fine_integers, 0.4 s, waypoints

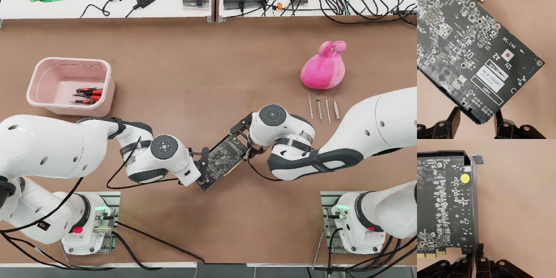R 215 -131 88, -5 1 -100, 65 -76 -4, 4. L 153 121 86, 3 -12 -99, -99 14 -5, 44. Camera -44 38 1051, 32 1 -95, 0 -100 -1
21474,-13116,8813,-29250,-10727,673,354,15287,12105,8619,20126,-23357,1688,4442

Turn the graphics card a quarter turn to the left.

24520,-7573,8904,-26300,-15441,750,34,13521,8223,9853,24042,-19319,2867,4403
